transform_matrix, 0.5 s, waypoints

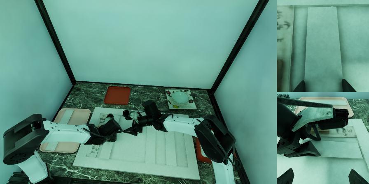R 302 63 115, 1 88 -47, 100 -1 0, 80. L 287 158 38, 59 -3 -81, -3 -100 2, 53. Camera -111 -31 817, 69 5 -72, 8 -100 1
right matrix: -0.001 1.000 0.006 0.302 0.468 -0.005 0.884 0.063 0.884 0.004 -0.468 0.115; gripper: 0.080
left matrix: 0.809 -0.030 0.587 0.287 -0.014 -0.999 -0.032 0.158 0.588 0.018 -0.809 0.038; gripper: 0.053

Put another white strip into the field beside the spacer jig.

right matrix: 0.003 1.000 0.009 0.302 0.475 -0.010 0.880 0.063 0.880 0.002 -0.475 0.112
left matrix: 0.804 -0.015 0.594 0.288 -0.015 -1.000 -0.005 0.161 0.594 -0.005 -0.804 0.034; gripper: 0.048
